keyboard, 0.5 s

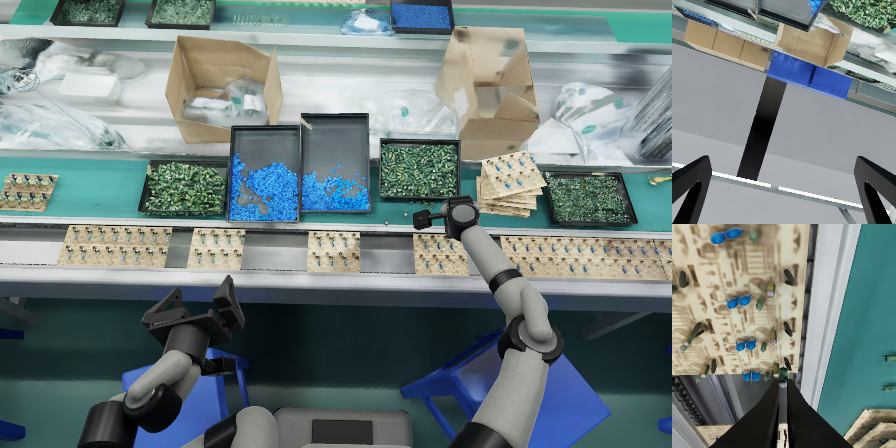R 336 1033 522, 24 97 2, 2 -3 100, 5. L -203 683 240, -1 37 93, -95 30 -13, 89. Camera 1064, 1 88 47, 100 -2 0

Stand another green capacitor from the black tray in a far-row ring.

R> f12 s1 x4 L> x1
